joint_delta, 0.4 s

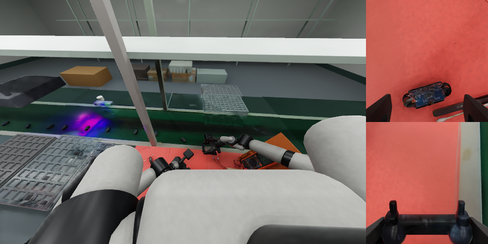R joints -11 54 -42 -104 3 2 -49, 406 -79 83, 0 72 -69, 100 1 1, 64. L joints 23 56 -34 -144 13 54 -3, 287 49 70, 29 -44 -85, -76 -65 8, 56. Torso joints 699. Base. Camera 62 61 694, 69 0 -72, 0 -100 0

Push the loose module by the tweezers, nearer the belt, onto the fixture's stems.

R500500500500500500500459 L488444480518523581590515 B500500500
